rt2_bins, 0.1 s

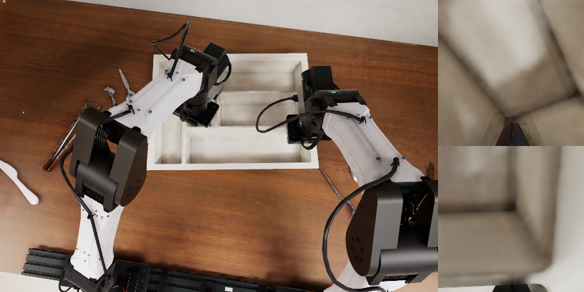R 409 -180 36, 9 -6 -99, 16 -98 7, 0. L 405 108 33, -11 8 -99, -33 -94 -4, 0. Camera 152 6 747, 26 4 -96, 15 -99 0

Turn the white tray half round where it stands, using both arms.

0 139 128 128 130 127 128 255 123 123 128 126 129 124 255
